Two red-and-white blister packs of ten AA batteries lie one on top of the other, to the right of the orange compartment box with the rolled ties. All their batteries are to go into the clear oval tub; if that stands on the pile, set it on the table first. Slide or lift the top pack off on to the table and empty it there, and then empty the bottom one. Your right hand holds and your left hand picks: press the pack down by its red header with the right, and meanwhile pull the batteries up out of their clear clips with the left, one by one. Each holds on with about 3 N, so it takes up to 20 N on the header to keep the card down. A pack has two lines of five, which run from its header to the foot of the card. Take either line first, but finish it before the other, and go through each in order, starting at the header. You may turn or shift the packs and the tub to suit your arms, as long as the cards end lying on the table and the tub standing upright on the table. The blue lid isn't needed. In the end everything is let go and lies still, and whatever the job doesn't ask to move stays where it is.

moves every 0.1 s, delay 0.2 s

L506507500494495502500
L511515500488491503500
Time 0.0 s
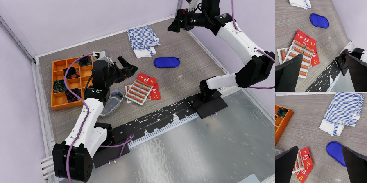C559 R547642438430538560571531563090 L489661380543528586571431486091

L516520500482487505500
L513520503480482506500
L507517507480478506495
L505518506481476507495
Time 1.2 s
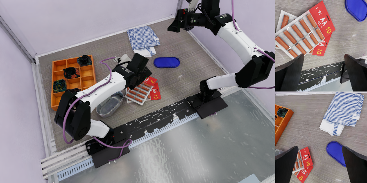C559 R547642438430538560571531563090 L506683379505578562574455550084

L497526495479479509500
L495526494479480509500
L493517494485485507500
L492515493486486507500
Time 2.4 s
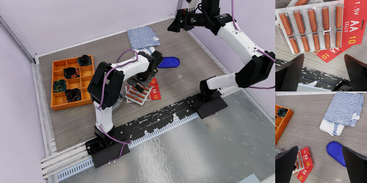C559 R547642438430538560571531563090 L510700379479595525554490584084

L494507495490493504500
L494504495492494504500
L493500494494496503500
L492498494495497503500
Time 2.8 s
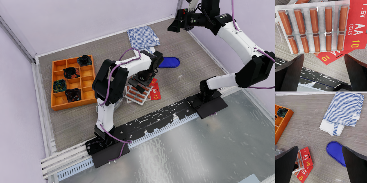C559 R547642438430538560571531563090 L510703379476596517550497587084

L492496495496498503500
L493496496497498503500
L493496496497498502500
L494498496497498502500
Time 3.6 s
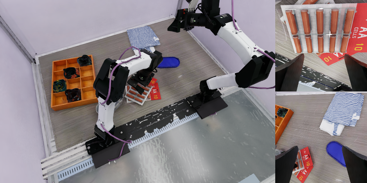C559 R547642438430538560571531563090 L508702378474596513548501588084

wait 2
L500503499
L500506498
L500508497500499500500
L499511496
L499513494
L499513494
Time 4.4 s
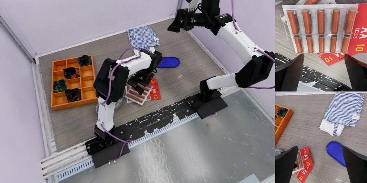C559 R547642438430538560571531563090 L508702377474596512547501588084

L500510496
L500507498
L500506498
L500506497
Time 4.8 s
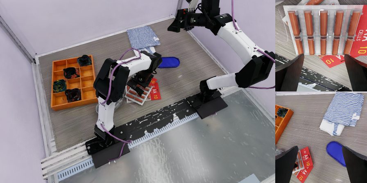C559 R547642438430538560571531563090 L507704377473596512546502589084

L500506497
L500505497
L501502499
hold
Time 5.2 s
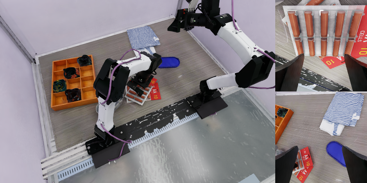C559 R547642438430538560571531563090 L507706376473596511546502589084

hold
hold
hold
hold
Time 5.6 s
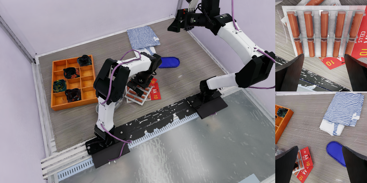C559 R547642438430538560571531563090 L507706376473596512546502589084

L501501499
L502504498
L501509499
L501514499
L501516500
L501517501
L501515501
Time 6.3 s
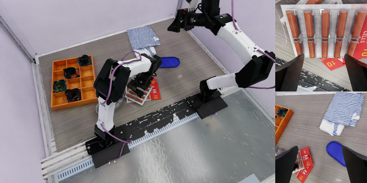C559 R547642438430538560571531563090 L507708375473596512546502589084

L501512501
L501508502500500500490
L501505501500500500490
L500505500500500500492
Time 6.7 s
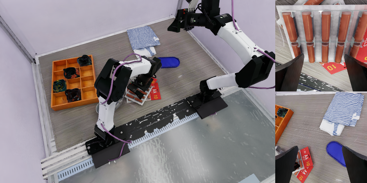C559 R547642438430538560571531563090 L507711376474596513546501589082

L499504500
L499504499
L499503499
L499503500499500501487
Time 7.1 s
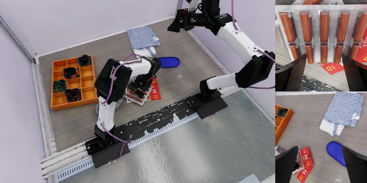C559 R547642438430538560571531563090 L508712376474596513546500589074

L499502499499500501487
L499501499499500501491
L499501499499500501491
L499501499499500501491
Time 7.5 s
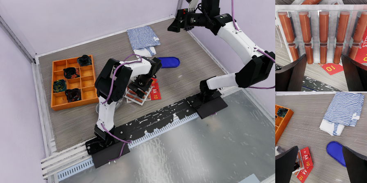C559 R547642438430538560571531563090 L508712376474596513546500589071

L500491501
L502482502
L506459506
L509436510
L509441509
L504458503
L495482493
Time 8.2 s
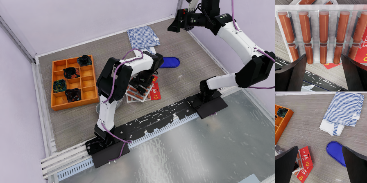C559 R547642438430538560571531563090 L511701381475596514546500589071

L493488491
L497488496
L499489499
L500489500
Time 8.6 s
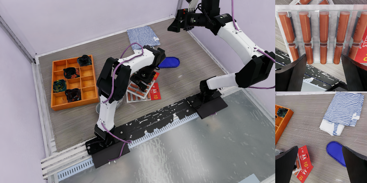C559 R547642438430538560571531563090 L510699379472595511546504589071

L501489502503500498490
L502490503503500498490
L502490503503500498490
L502491503503500498490
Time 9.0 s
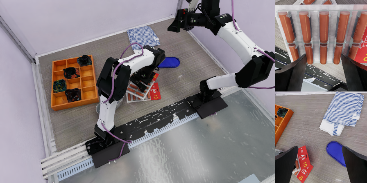C559 R547642438430538560571531563090 L510698378472595510546504589071

L502494503
L501497502
hold
L500502501
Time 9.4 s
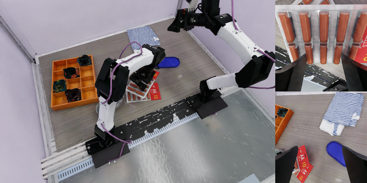C559 R547642438430538560571531563090 L510696378474596512546501589071

L500502501
L500502501
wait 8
L487502508500506500490
L473501514500511500490
R495505498501497500495 L462502519499516501490
R489510496501495501495 L452500521499518501490
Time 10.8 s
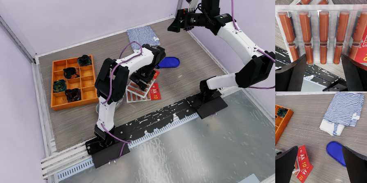C559 R547642438430538560571531563090 L510696380475596514549501587071

R480519494502490501485 L453498521500521501490
R471521491504486502488 L455498520501523500490
R466520491507483503481 L457498520501525500490
R463519492508482504488 L458499521500525500490
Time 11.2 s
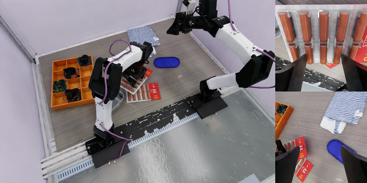C559 R544649436427541555568532566075 L495696386475596515559503581071

R463519493509482504481 L459499522500525499490
R462519493509482505488 L461500522500525498490
R462518492509482505481 L461500522500525498490
R462517492509482506488 L462500522501525498490
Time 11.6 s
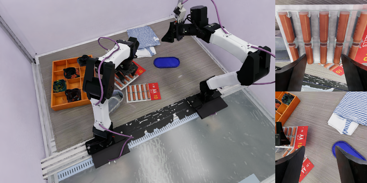C559 R535659433419539544557531576053 L481696393478596518572504569071

R462517492510481506480 L465506521501524498490
R462517492510481506488 L469514522501523498490
R462518491510481506481 L481528518502518497490
R462517490509481506488 L492542512501513497490
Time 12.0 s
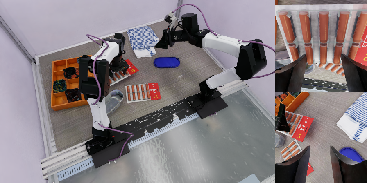C559 R525668430412536532543530585031 L468696397481596521583504556071

R462517489509481507481 L501554506500509497490
R462517489509480507489 L504557505500506497490
R463518488509480507489 L504546509502504497490
R463519487509480507500 L504533511503503497490
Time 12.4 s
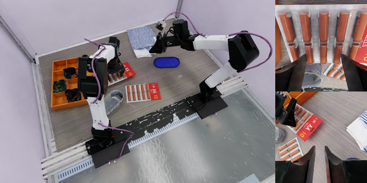C559 R515677427407533518528527592010 L465708398483596520587505549071

R463519486509480507492 L503521512504503497490
R463518486509480507500 L503516510504503497490
R463517487509480507500 L502514506502503498514
R462513489510480508500 L502513503501503498512
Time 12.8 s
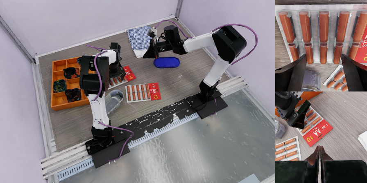C559 R505688423405532503512525596000 L465714400484596523588503548071

R459508492511480509500 L502501501500503498510
R458506492511480510500 L502490500499503498500
R461507492510482510500 L513483505501503495500
R465510492508483509500 L524476513504503491500
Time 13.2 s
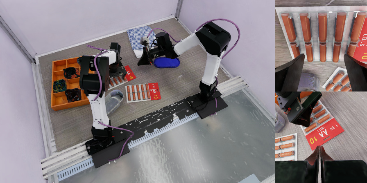C559 R496698419406531489495522597000 L465714401484596524588502548082

R473506494507487508500 L527477515506503490500
R475507496506490507500 L530483514506502489460
R477507497506493507500 L529489512505501490460
R477509497505494507500 L527492512505501490460
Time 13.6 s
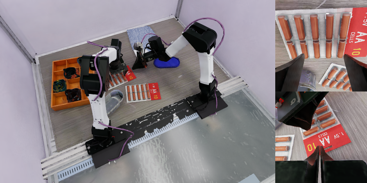C559 R490705417407529479484519597000 L470709404489595528589497546072

R480510497504494506500 L524493513505501490478
R482506498504495506500 L521496512505501491483
R484498501504496506500 L517497511504500492493
R486491501504496506500 L513501510503500494500
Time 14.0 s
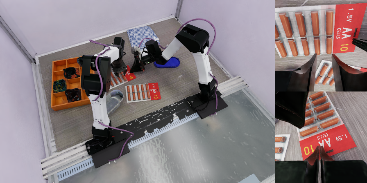C559 R486712416407529476481518596000 L475707406494595530588491546023

R488489501504497506500 L511504508502501495500
R490489501503497505500 L509508507501501496500
R491490500503497505500 L508511506500501496500
R491491499502497504500 L508514505499501496500
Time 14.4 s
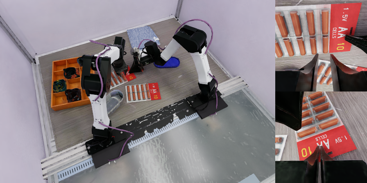C559 R485712416407527477480516597000 L476707406495595531588490546023

R492492499502497504500 L508517504498501497500
R495495499501498502500 L508515504498501497500
R498499499 L508512504499501496500
L507509505500501496500
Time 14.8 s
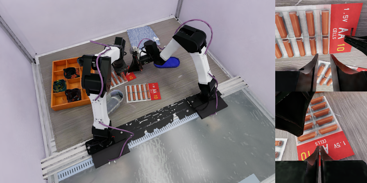C559 R483709416406524475478513597000 L476709406495595530588490546023

L507507505500501496500
L507507505500501496500
L507507505500501496500
L506507505500501497500
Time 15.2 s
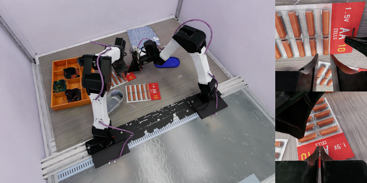C559 R483709416406524475477513596000 L477709406495595529588490546023

L504505504
L502502503
L501499502
L500498501
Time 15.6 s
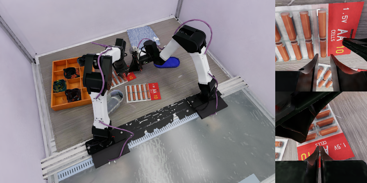C559 R483709416406524475477513596000 L478711407498596529588488546023

hold
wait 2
R493504500501498500500 L499501500499498500500
R484507500501497501500 L498503501498497501500
R487512499500497500500 L498507500497497501500
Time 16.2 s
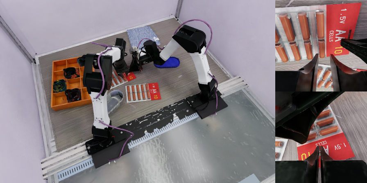C559 R482709416406524474477514596000 L478711408498596529588487546023

R496517496498498497500 L497513497495498501500
R510525493495500492500 L496519492493498502500
R516531492493502489500 L496521490493499502500
R522542490490503484500 L497519491494499502500
